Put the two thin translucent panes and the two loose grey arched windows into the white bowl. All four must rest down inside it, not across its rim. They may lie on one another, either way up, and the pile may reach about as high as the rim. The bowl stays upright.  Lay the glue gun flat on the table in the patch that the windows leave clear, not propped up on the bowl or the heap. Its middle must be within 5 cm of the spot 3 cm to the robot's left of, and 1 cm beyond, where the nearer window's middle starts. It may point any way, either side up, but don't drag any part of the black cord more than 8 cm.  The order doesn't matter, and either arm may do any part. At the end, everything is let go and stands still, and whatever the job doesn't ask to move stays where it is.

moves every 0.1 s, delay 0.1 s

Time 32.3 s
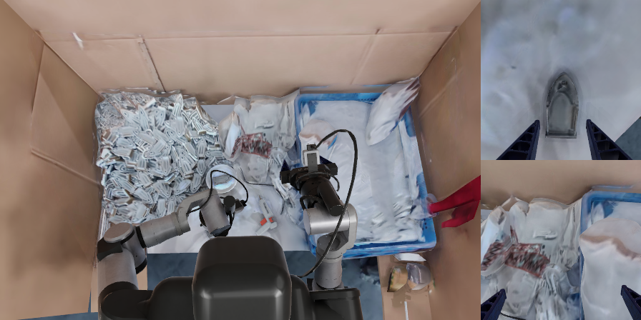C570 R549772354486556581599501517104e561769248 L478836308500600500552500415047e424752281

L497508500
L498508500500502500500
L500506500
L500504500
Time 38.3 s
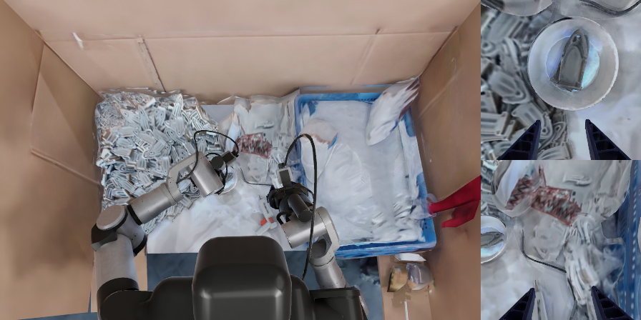C570 R532792336482575563595498530052e570768245 L473813346504597526568516429042e421740290

R490527483492496497500e513496505 L472494478502492499500
R492528484492495496500 L471494478502493499500
R492528484492496497500 L471494479502492499500
R494529485492496497500 L471494478502492499500
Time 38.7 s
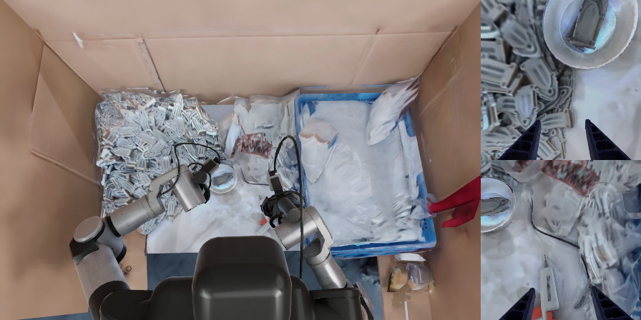C570 R528803330482583553594498535052e573767246 L461811338502596529576517438042e408741282

R496530486493496497500e508497503 L471494478502492499500
R498530487493496497500e509497504 L470494478502492499500
R500528489493496497500 L471495479502493499500
R500524492494497498500 L475495481502493499500
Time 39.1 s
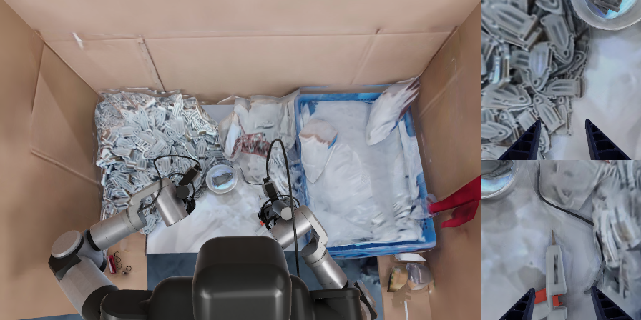C570 R527815324482588543591499540052e574766246 L448809330501595532583517447042e398739274

R501520494495498498500 L479496484501494500500
R501514495497499499500 L486497489501496500500
R501512496498499499500 L488498492501497500500
R501512496497498499500e505498504 L489498492501497499500
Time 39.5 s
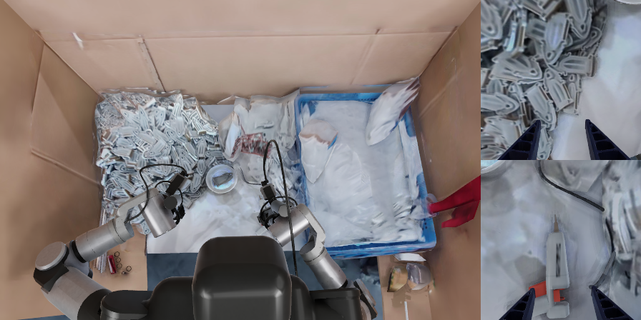C570 R527821323483591539591499542052e574766247 L442807325499594533586518453042e391737267

R501511496497498499500e505498505 L489498493501497500500
R501507499 L491498495
R500506498 L494498496500498500500
R501505498499499500500 L495499496
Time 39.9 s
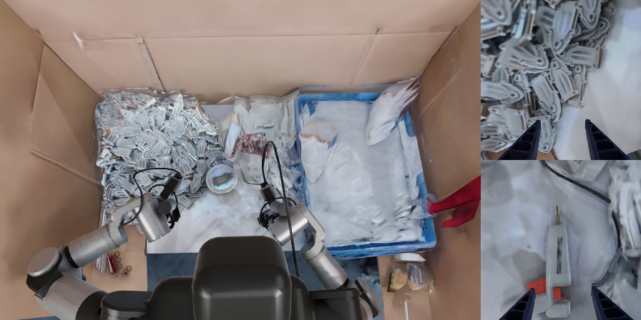C570 R527824322483592536590500544052e575766248 L438807323498594534588518456042e389736264

R502506497498499499500 L495499496
R501505498 L495499496500498500500
R500505499 L495499497
R500505499499499500500 L495499497501499500500
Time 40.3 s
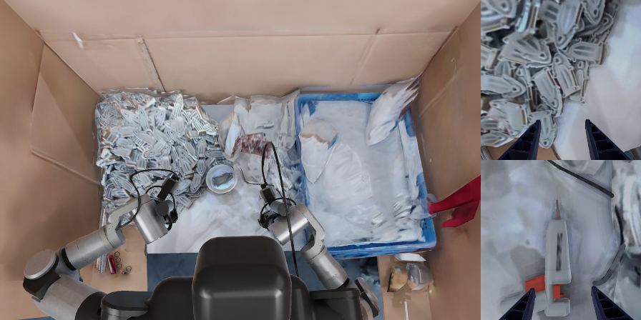C570 R528826321483592535590500544052e575766248 L437807322498594534589518457042e387735263

R501503499 L496499498
L498500499
hold
hold
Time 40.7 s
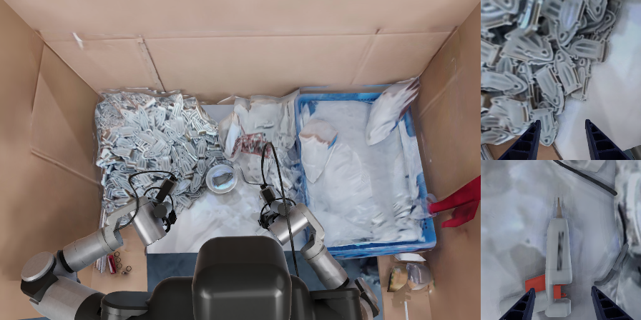C570 R528827321483593534589500545052e575766248 L436806321498594535589518457042e387734262

hold
R496510504
R493517506500499499500
R492517504499498499500
R494514504
R496513504
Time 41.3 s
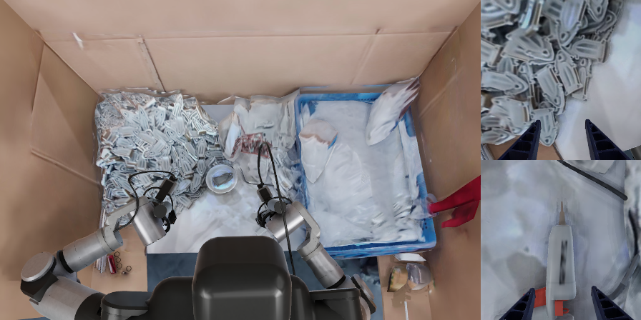C570 R526833323483593533589500546052e573766250 L436806321498594535589518458042e387734262

R497511503
R498509502
R498506502
R498506502e503498505
